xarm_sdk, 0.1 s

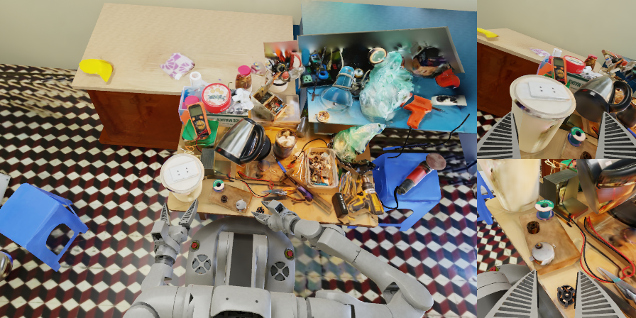R 411 -57 90, 46 54 -71, 77 -64 1, 55. L 356 252 242, 93 -2 -35, 10 -94 33, 119. Camera -15 20 1403, 45 2 -89, 8 -100 2
right.set_servo_cartesian([410.8, -57.2, 89.7, 179.4, -45.0, 50.6])
right.set_gripper_position(390)
left.set_servo_cartesian([356.0, 252.0, 242.3, 137.2, -61.2, 45.1])
left.set_gripper_position(845)

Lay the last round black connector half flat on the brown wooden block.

right.set_servo_cartesian([407.0, -72.2, 82.7, 180.0, -44.9, 50.1])
right.set_gripper_position(398)
left.set_gripper_position(844)
